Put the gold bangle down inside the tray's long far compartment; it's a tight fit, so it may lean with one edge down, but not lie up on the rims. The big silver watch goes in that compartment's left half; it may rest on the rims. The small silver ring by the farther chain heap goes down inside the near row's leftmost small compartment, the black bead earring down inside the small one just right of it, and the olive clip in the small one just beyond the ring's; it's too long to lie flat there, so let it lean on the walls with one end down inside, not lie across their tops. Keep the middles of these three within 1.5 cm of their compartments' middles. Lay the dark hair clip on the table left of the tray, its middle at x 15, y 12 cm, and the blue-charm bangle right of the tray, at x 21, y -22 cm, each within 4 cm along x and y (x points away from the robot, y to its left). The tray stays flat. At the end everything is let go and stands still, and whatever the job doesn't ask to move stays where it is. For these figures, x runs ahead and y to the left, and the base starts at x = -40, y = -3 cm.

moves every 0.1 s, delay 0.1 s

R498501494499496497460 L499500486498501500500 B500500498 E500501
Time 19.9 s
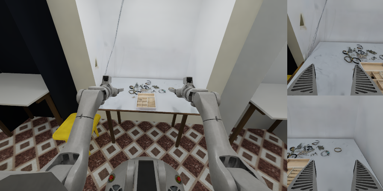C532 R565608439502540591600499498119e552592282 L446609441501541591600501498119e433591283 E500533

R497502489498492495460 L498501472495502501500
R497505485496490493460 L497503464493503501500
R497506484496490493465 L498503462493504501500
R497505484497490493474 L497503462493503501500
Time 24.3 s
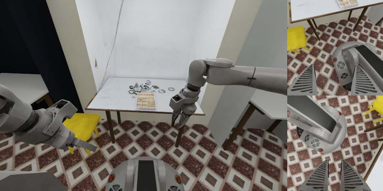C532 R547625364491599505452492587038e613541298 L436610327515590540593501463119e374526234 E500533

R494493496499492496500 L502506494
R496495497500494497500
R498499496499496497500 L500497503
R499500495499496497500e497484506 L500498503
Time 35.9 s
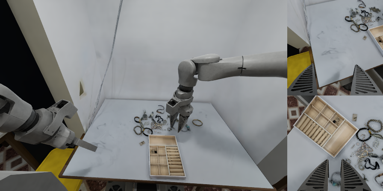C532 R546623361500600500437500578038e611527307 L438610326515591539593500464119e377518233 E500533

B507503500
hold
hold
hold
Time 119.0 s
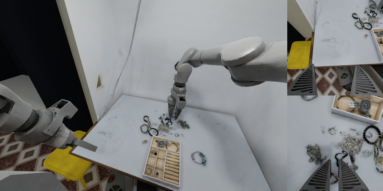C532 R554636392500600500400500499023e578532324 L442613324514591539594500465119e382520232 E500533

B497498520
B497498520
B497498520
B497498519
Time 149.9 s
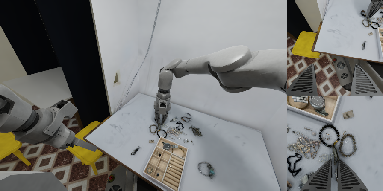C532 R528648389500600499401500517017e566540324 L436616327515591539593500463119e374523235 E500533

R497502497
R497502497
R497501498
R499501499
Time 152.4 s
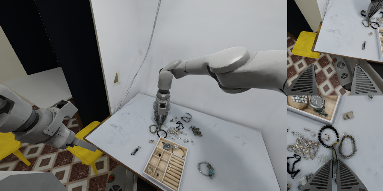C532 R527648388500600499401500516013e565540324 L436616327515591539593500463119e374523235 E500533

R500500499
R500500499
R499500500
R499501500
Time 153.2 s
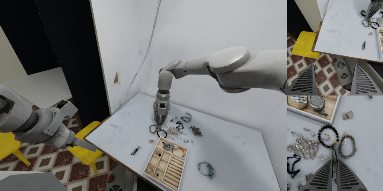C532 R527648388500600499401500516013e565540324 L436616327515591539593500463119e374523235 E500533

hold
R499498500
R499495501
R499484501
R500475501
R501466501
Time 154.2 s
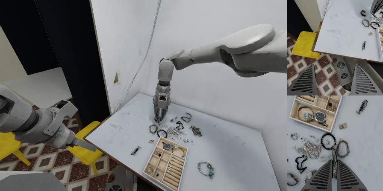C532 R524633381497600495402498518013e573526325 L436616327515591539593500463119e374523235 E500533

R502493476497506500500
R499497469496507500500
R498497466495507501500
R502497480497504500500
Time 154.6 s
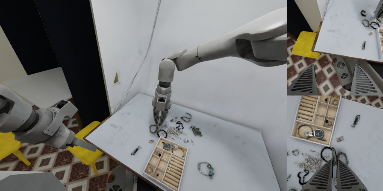C532 R521632369495599490404498527013e581519323 L436616327515591539593500463119e374523235 E500533

R502498480497505500500
R499499470496507501500
R498499465495507501500
R500498480497504500500
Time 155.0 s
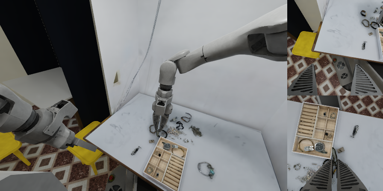C532 R520632357493599485406498533013e585516321 L436616327515591539593500463119e374523235 E500533

R499499480498504501500
R497500470496506501500e510487494
R497499465495507501500e511487494
R499498481498505500500
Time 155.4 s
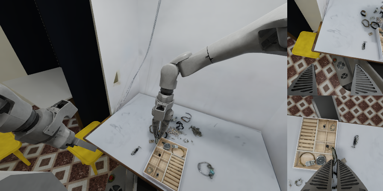C532 R518632346490597480408498539013e589512319 L436616327515591539593500463119e374523235 E500533

R500498480497505501500
R498499470496506501500
R497499465495507501500
R499499480497505500500
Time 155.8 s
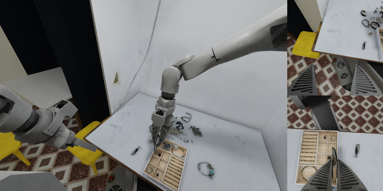C532 R515632335486596476411499546013e592510317 L436616327515591539593500463119e374523235 E500533

R501502485498504500500
R499505480497505501500
R500511485498503500500e506509498
R502515495e503513501
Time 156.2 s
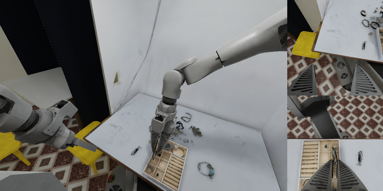C532 R514634329484595474414499550013e594511317 L436616327515591539593500463119e374523235 E500533

R502517497
R502515499
R502511501
R503509500
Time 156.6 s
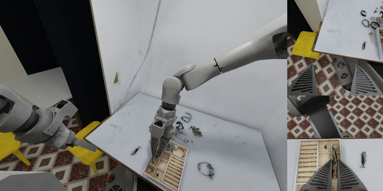C532 R514639328484595474413499550013e594515317 L436616327515591539593500463119e374523235 E500533

R503509500
R503510500
R504510500
R504507500
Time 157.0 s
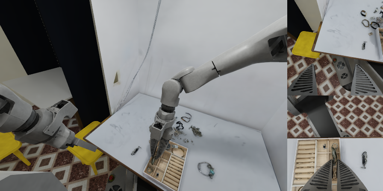C532 R514642328484595474413499550013e593516318 L436616327515591539593500463119e374523235 E500533

R504506500
R504508500
R504506500
R504504499
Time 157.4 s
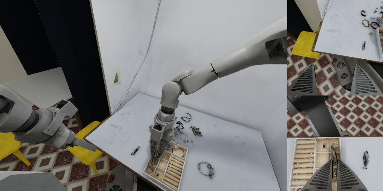C532 R514644328484595474413499550013e593517318 L436616327515591539593500463119e374523235 E500533

R504502500
R504502500
R504502500
R504502500
R503502500
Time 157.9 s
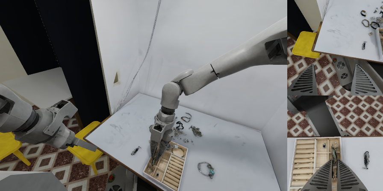C532 R514644328484595474414499550013e593518318 L436616327515591539593500463119e374523235 E500533

R502501500
hold
hold
hold
R500500500500500500514
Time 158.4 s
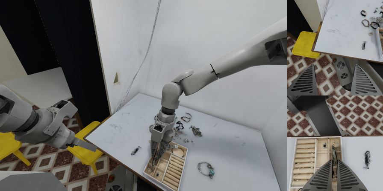C532 R515644328485595474414500550013e593518318 L436616327515591539593500463119e374523235 E500533

hold
hold
R500500500500500500496
hold
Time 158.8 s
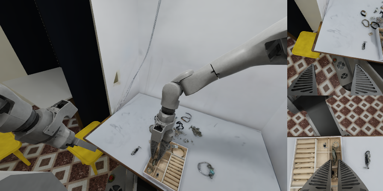C532 R515644328485595474414500550018e593518318 L436616327515591539593500463119e374523235 E500533

hold
hold
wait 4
R502490502
R503479505
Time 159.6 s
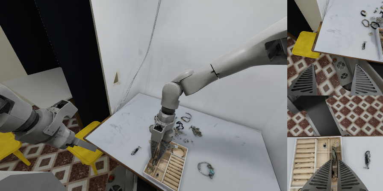C532 R515643328485595474414500550015e593516317 L436616327515591539593500463119e374523235 E500533

R504472509501500500525
R503469512502500500525
R508478521505500498513
R513488529508499497500
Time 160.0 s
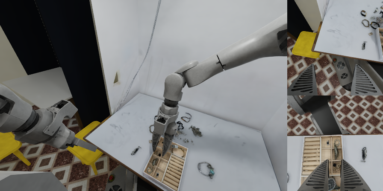C532 R519634333487596477414500550038e595511316 L436616327515591539593500463119e374523235 E500533

R517494531509499496500
R519496531509499496500
R517496530509499496500e504498497
R514496526507500497500e504500498
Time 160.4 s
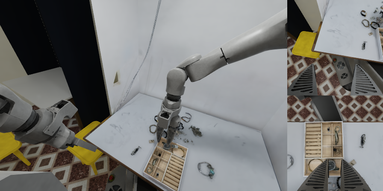C532 R527633345494599489413500549038e596508315 L436616327515591539593500463119e374523235 E500533

R509496519505500498500
R505497511503500499500
R506497510503500498500
R506498511503500498500
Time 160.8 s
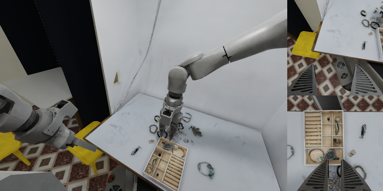C532 R530632351497600494413500549038e596508314 L436616327515591539593500463119e374523235 E500533

R505498511503499499500
R505498509
R504497508502500499500
R503498508
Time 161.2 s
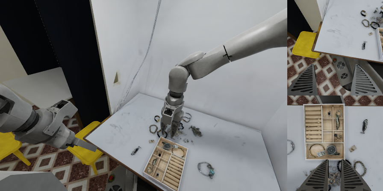C532 R532632354498600497412500548038e596507314 L436616327515591539593500463119e374523235 E500533

R503498508502500499500
R504499506502499499500
R503498505
R500498503
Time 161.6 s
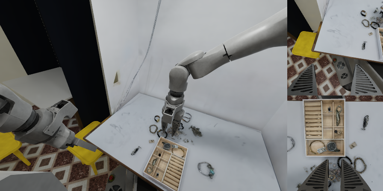C532 R534632356500600499412500548038e596507314 L436616327515591539593500463119e374523235 E500533

R499498502
hold
hold
hold
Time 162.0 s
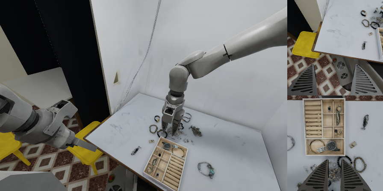C532 R534632356500600499412500548038e596507314 L436616327515591539593500463119e374523235 E500533

hold
hold
hold
hold
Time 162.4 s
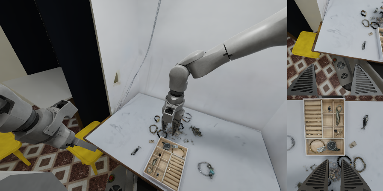C532 R534632356500600499412500548038e596506314 L436616327515591539593500463119e374523235 E500533

hold
hold
hold
hold
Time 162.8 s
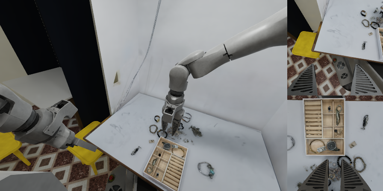C532 R534632356500600499412500548038e596506314 L436616327515591539593500463119e374523235 E500533

done
